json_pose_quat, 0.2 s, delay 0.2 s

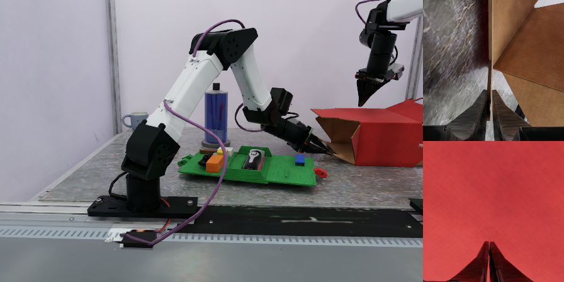R 420 -260 160, 22 2 -98, -76 -63 -18, 0. L 335 -141 30, 10 -90 -42, -1 -42 91, 3. Camera -551 157 300, 96 4 -26, 4 -100 0
{"right": {"position": [0.420, -0.260, 0.160], "rotation": [0.056, -0.897, 0.428, -0.095], "gripper": 0.000}, "left": {"position": [0.335, -0.141, 0.030], "rotation": [0.537, 0.842, 0.024, 0.046], "gripper": 0.003}}

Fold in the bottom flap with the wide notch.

{"right": {"position": [0.419, -0.263, 0.142], "rotation": [0.059, -0.898, 0.426, -0.094]}, "left": {"position": [0.336, -0.141, 0.027], "rotation": [0.529, 0.846, 0.029, 0.052], "gripper": 0.000}}
